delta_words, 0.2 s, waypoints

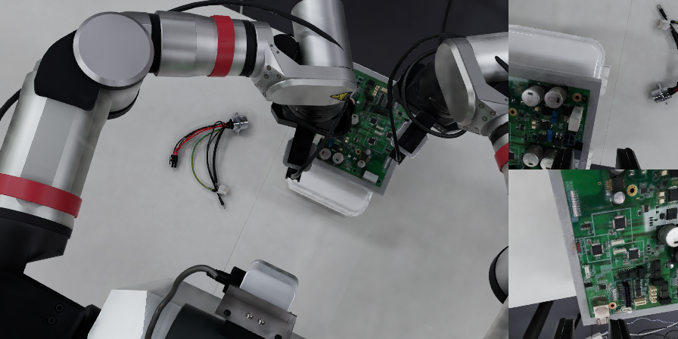R 266 949 252, -9 100 2, -82 -8 56, 23. L 89 945 227, 1 99 -13, -96 5 26, 27. Camera 1166, 0 99 16, 100 0 0

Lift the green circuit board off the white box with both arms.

R right 1 down 2 away 5 tipaway 1 ccw 2 tipright 1 close 1 L right 6 down 2 away 1 tipaway 1 cw 2 close 1
